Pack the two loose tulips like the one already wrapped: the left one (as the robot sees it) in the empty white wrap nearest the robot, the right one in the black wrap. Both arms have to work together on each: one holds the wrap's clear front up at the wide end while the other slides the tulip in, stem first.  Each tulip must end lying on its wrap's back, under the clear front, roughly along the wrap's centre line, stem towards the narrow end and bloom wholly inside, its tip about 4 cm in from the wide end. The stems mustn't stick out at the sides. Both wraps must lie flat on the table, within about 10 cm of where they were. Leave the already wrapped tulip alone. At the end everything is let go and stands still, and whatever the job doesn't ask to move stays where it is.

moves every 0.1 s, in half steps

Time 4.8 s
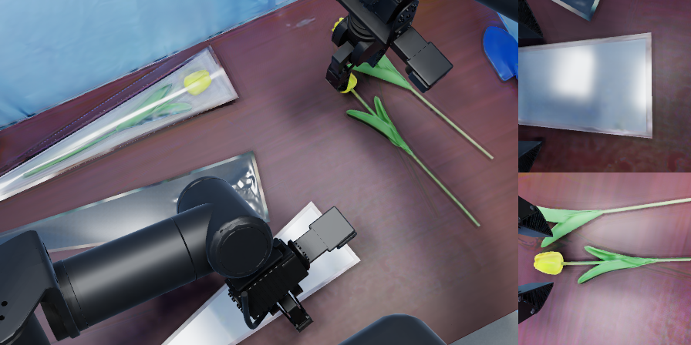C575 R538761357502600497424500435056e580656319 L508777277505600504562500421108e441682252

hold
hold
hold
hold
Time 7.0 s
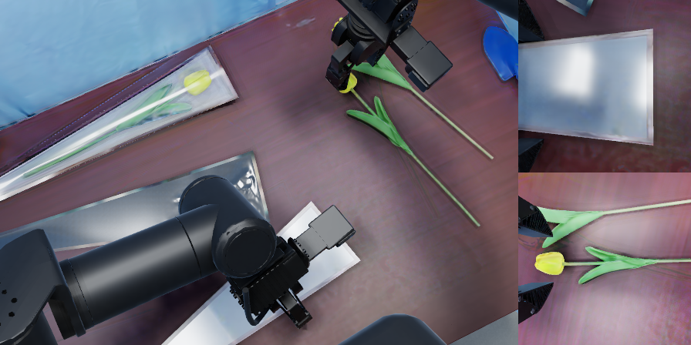C575 R538761357502600498424500435056e580655319 L508781277505600504562500422103e443683252

L497496503502500501489
L497498501500500500486
L497502503500500500487
L497502501500498500489
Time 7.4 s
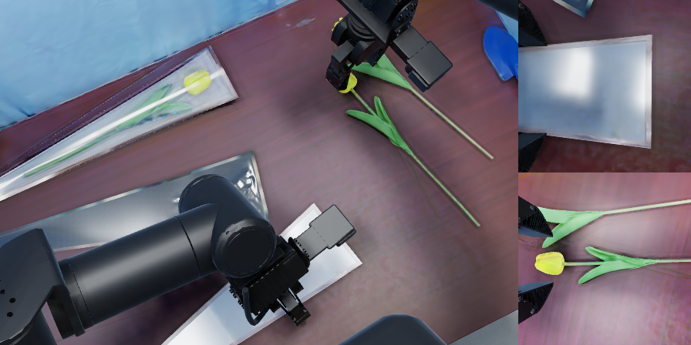C575 R538761357502600498424500435056e580655319 L509780277505600504562500421096e443683252

L497502501500498500493
L496502500500498500493e499494504
L496502500500500500493
L496502500
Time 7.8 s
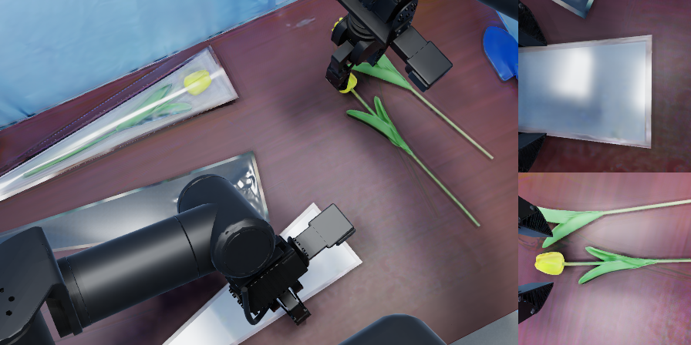C575 R538761357502600498424500435056e580655319 L509780278506600504562499422096e442682253

L496500500
L496500500
L500500500
hold
hold
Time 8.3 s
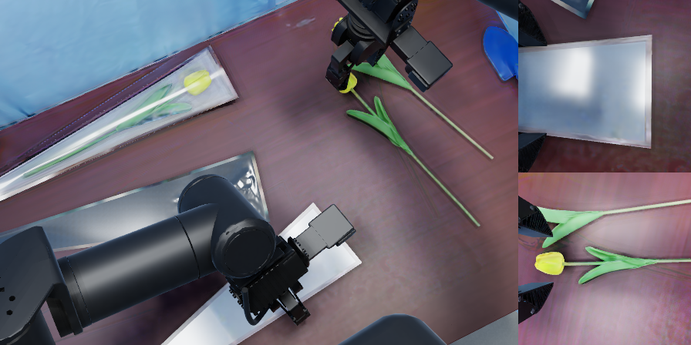C575 R538761357502600498424500435056e579655319 L509780278505600504562500422096e442682253

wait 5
R496510505500498500495 L500494500501500496489
R492518510500498500495 L500488500
R495530513501498498494 L501472503506500491490
R497538514501496498500 L502460505510500487490
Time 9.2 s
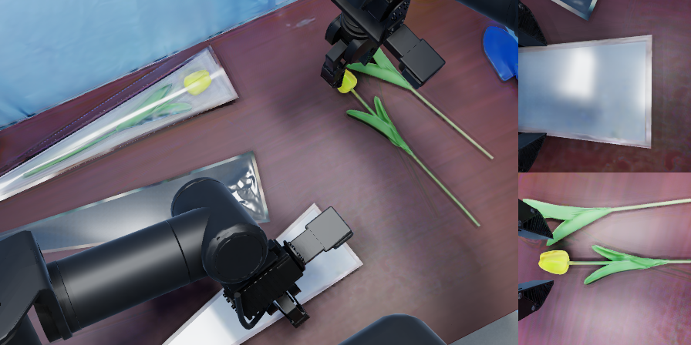C575 R535765359501600498426499433050e575657319 L509776277509599506562499421096e439681251

R500536506 L499454504511498487490
R504528501 L501456503511498487490
R508522501 L501464503509500488490
R506518500 L499470502506500491490
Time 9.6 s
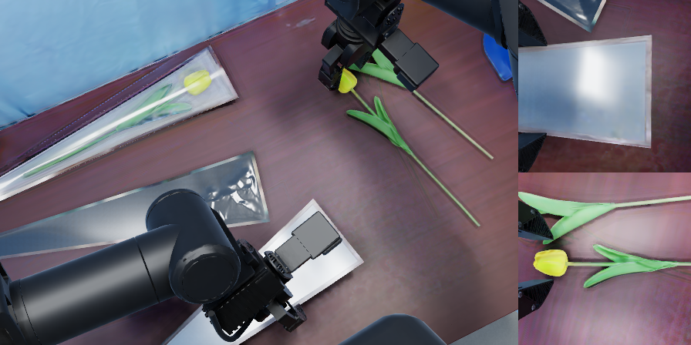C575 R535769359502600498426500432049e572659318 L508769277517598512562499422096e431679246

R506516500 L501474503505500493490
R506514500 L501478503505500493490
R506512500 L501482503504500495490
R504510500 L499484504504500495490
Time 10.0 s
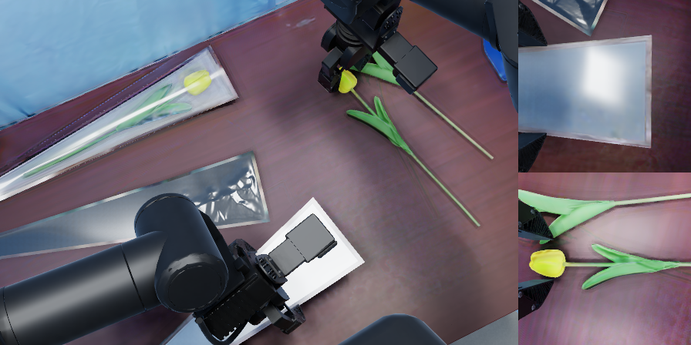C575 R535771359502600498426500432049e571660318 L508766277520597514562499421096e428678244

R504508500 L500488504
R506508500 L499488504503498497490
R506510500 L501484503504498495490
R506510500 L499486502
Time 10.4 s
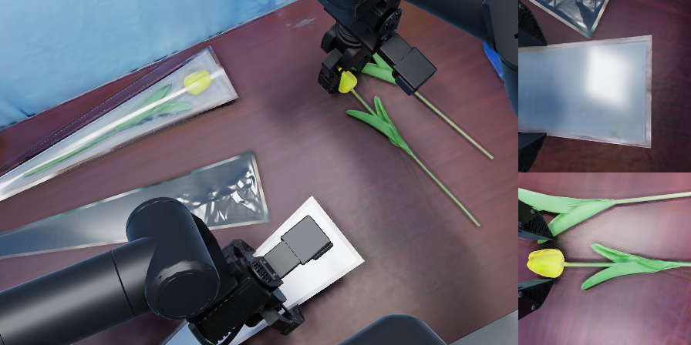C575 R535773359502600498426500432049e570661318 L508764277522596516562499422096e426677243

R504506500 L501492503
R506504500 L501494503
R506504500 L501496503
R506502500 L501496503
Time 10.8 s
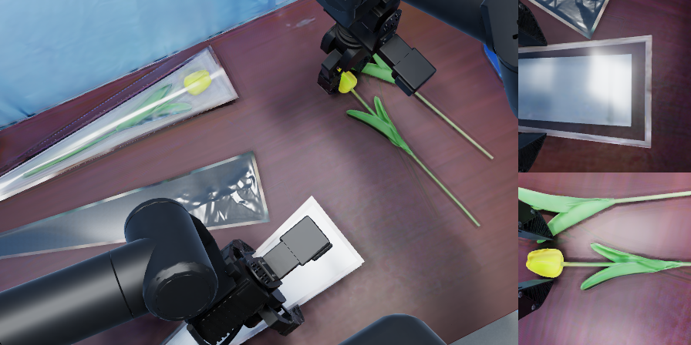C575 R535773359502600498426500432049e570661318 L508763276522596516562499422096e425677242

R506502500 L501496503
R504502501 L501496503
L501498503
hold
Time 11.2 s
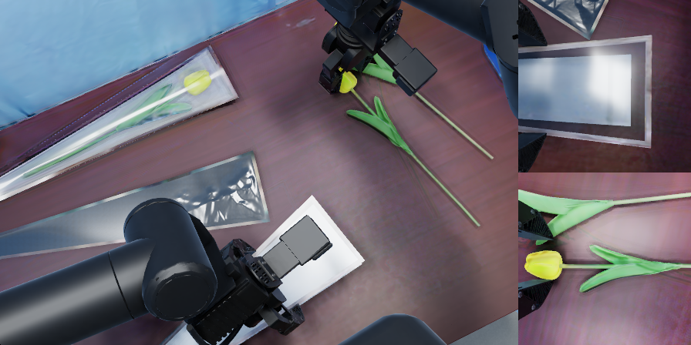C575 R535773360502600498426500433049e570661317 L508763277523596517562499422096e425677242

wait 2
R500500500500500500494
R501500498500500500494
R501500498500500500489
R498500499498500499489
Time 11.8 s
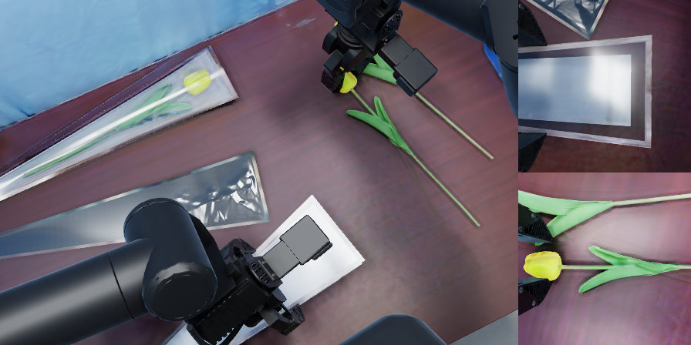C575 R536773359502600498426500433040e570661317 L508763277523596517562499422096e425677242

R498500499498500499489
R501500503501500498489
R502500501500502500489
R498500499499500502489
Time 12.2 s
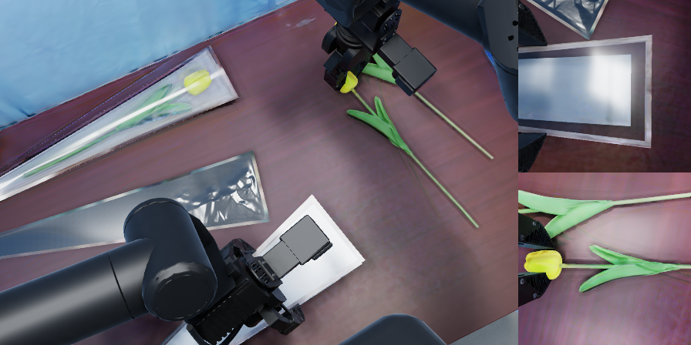C575 R536773359503600497426500433027e569661317 L508763277523596517562499422096e425677242

R500500500500500500489
R500500500500500500490
R500500500500500500494
R500500500500500500494
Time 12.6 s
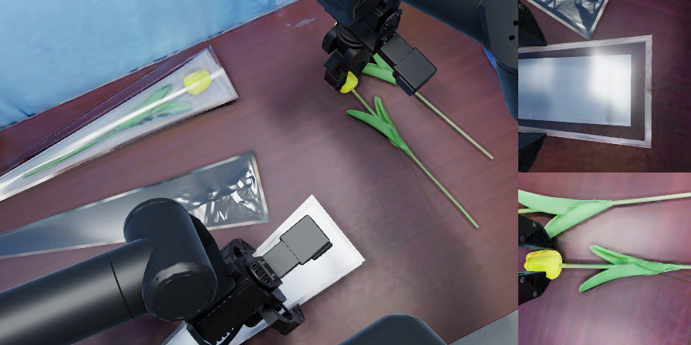C575 R536773359502600497426500433026e570661317 L508763277523596517562499422096e425677242

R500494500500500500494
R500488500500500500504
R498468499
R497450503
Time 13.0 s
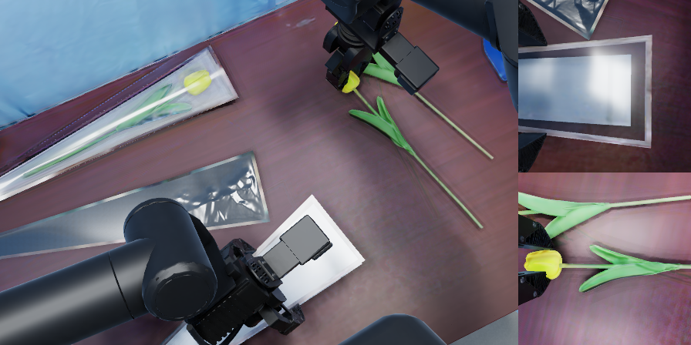C575 R536770359503600497426500433025e571660318 L508763277523596517562499422096e425677242

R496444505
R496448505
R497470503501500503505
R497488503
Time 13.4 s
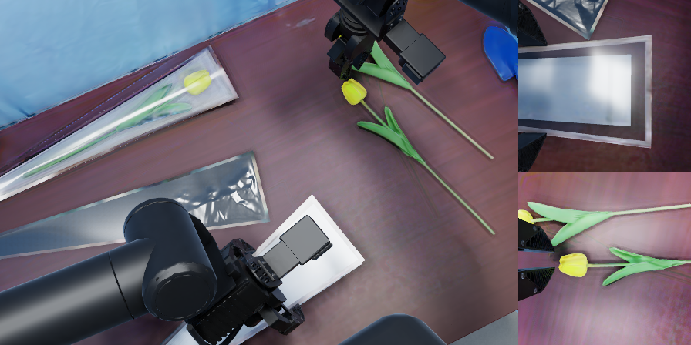C575 R536762359502600498426500433019e574655319 L508763277523596517562499422096e425677242

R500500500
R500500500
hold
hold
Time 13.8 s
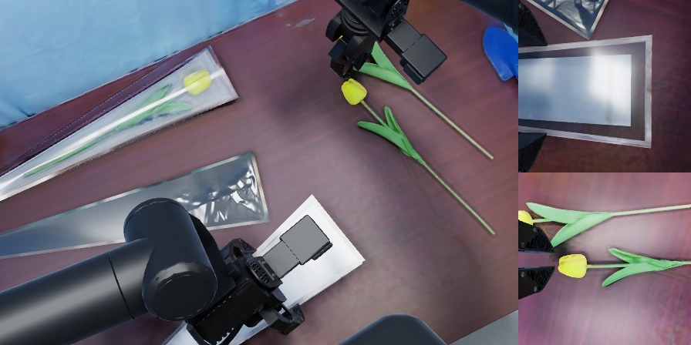C575 R536762359502600498426500433017e575655319 L508763277523596517562499422096e425677242

hold
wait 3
R504502495500500500514
R506506490500498500505
R514512482498496499518
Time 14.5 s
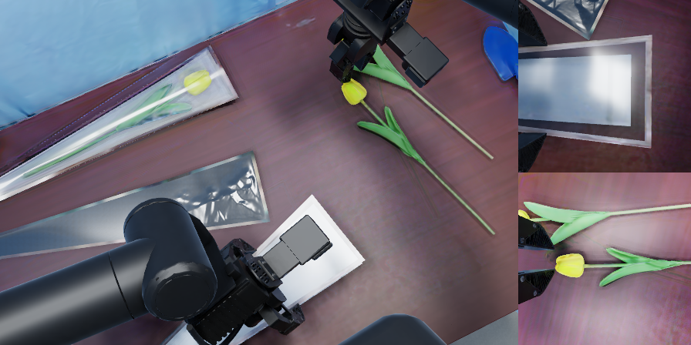C575 R537763358502600498427500432026e577656319 L508763277523596517562499422096e425677242

R519516473498496499514
R520522478501496498520
R514524480500498500513
R507526488500498500508
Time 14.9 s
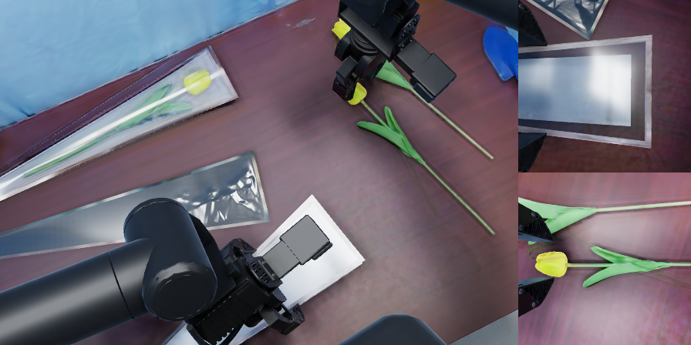C575 R540767354502600498428500430045e582657318 L508763277523596517562499422096e425677242

R504524495
R501518496
R503516499
R504516501
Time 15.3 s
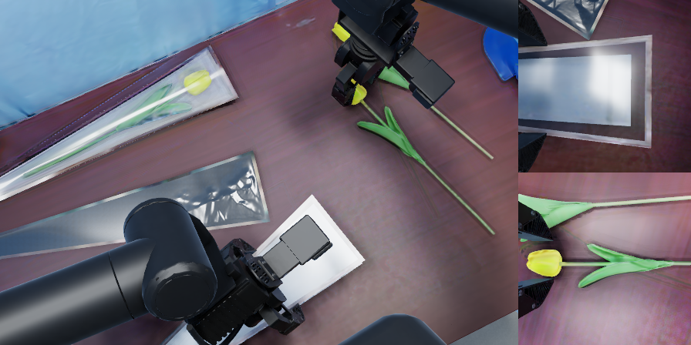C575 R540770353502600498428500430047e582659318 L508763277523596517562499422096e425677242

R502514501
R502514501
R502512501
R504512500
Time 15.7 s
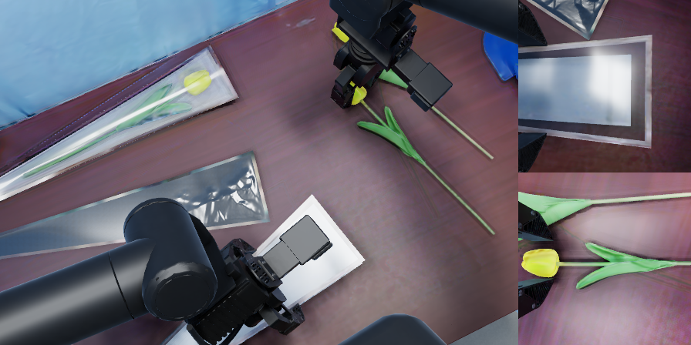C575 R540773353502600498428500430047e581660318 L508763277523596517562499422096e425677242

R504508501
R504504501
hold
hold
R502502501500500500494
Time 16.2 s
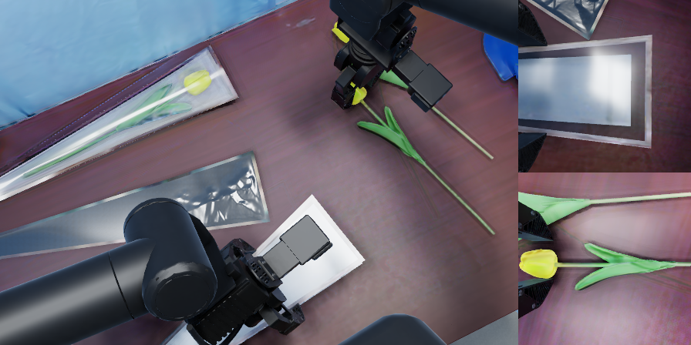C575 R540773353502600498428500430046e580660318 L508763277523596517562499422096e425677242

R502500501500500500494
R502500501500500500489
R502500501500500500489
R500500500500500500489
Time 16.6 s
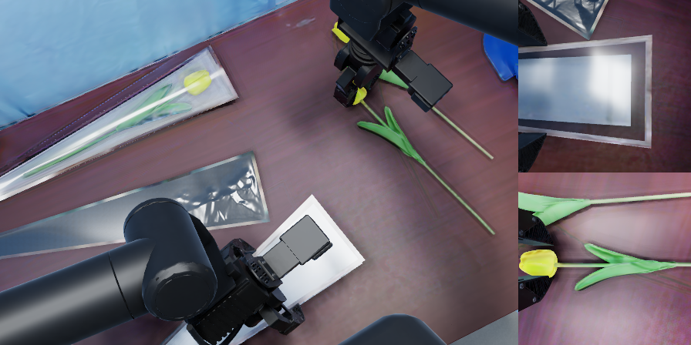C575 R540773353502600498428500430035e580660318 L508763277523596517562499422096e425677242

R500500500500500500489
R500500500500500500489
R500500500500500500489
R500500500500500500489
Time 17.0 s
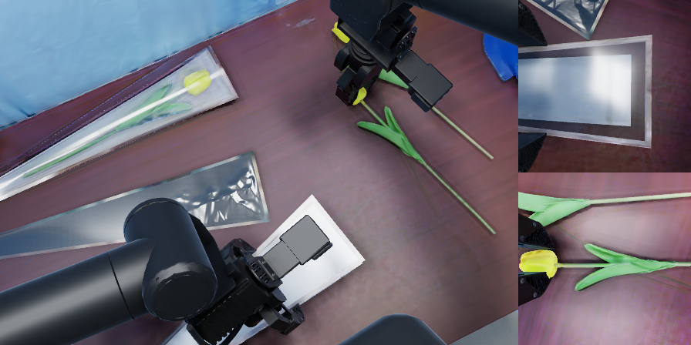C575 R540773353502600498428500430027e580660318 L508763277523596517562499422096e425677242

R500500500500500500494
R500500500500500500494
R500494500500500500494
R500488500500500500504
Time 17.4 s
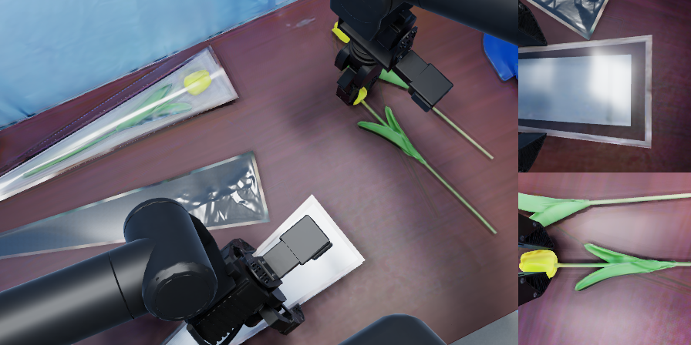C575 R540773353503600498428500430027e581660318 L508763277523596517562499422096e425677242

R500468500
R496450500
R492444503
R492448503
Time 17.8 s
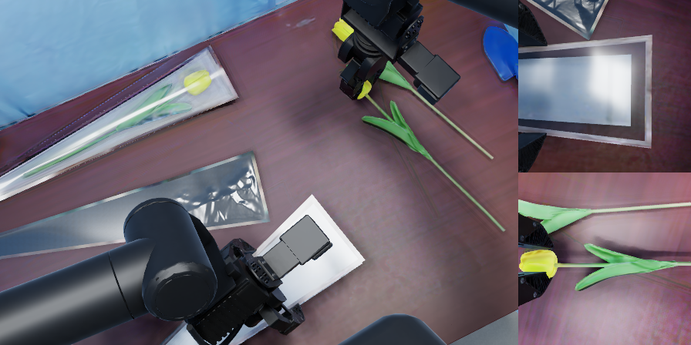C575 R541765353503600498428501430027e583656318 L508763277523596517562499422096e425677242

R495470502
R495488502
R496496499
R496496499
R496496499
R496496500
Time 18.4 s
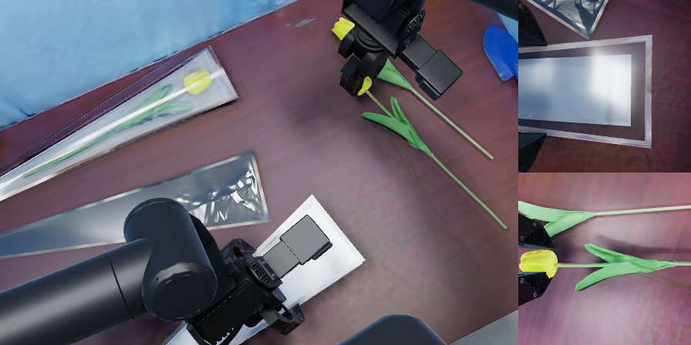C575 R540762353503600498428500430027e584655319 L508763277523596517562499422096e425677242

R497498501
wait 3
R502500501500506500500
R506500500500510500500
R517502500500518500500
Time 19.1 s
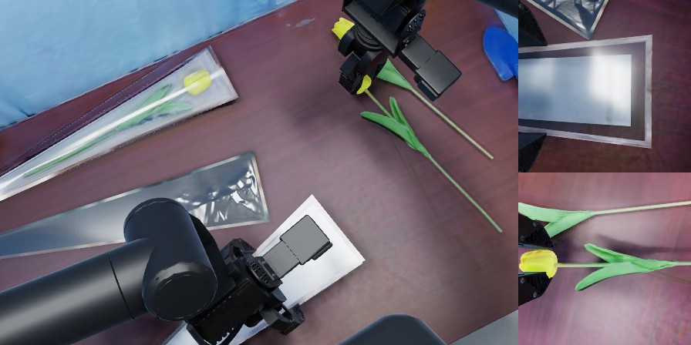C575 R540761354502600498425500434027e586655318 L508763277523596517562499422096e425677242

R527504498498526499500
R533504498498534499500
R535504499500540500500
R536506495500540500500
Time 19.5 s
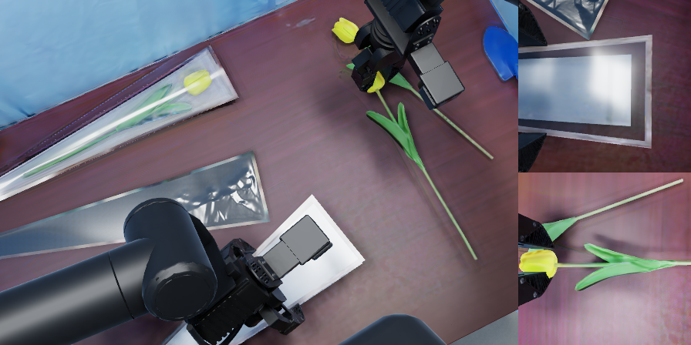C575 R546761354501600497410500455027e594656317 L508763277523596517562499422096e425677242

R538506491498538499500
R537504493498538499500
R536504495500540500500
R535504492500540500500
